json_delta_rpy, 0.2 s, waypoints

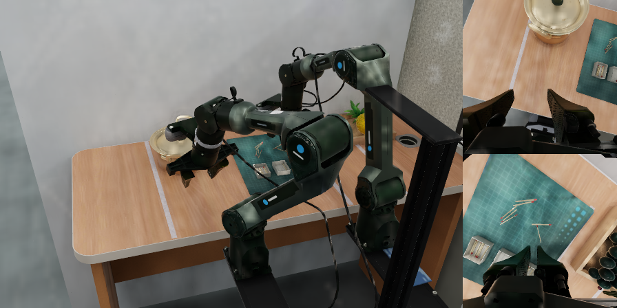R 357 -78 41, 5 1 -100, 50 -87 2, 10. L 168 219 112, 37 10 -92, 27 -96 0, 60. Camera -690 379 734, 81 -23 -54, -27 -96 0

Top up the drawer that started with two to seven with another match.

{"right": {"position": {"x": 13.4, "y": 3.0, "z": 0.9}, "rotation": {"roll": -0.5, "pitch": -0.1, "yaw": 7.0}, "grip": 0.11}, "left": {"position": {"x": -0.1, "y": 0.0, "z": 0.2}, "rotation": {"roll": 0.0, "pitch": 0.1, "yaw": -0.1}}}
